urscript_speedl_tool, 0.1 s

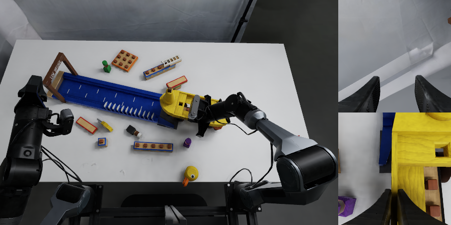R 105 752 286, -52 84 13, 25 0 97, 6. L -324 459 259, -18 14 97, -45 87 -21, 38. Camera 851, 2 92 38, 100 -2 0

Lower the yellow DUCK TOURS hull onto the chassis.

speedl(in_tool([-0.017, -0.001, 0.012, 0.00, 0.00, 0.00]), a=5) # right
rq_move(255) # right
speedl(in_tool([0.000, 0.000, 0.000, 0.00, 0.00, 0.00]), a=5) # left
rq_move(161) # left
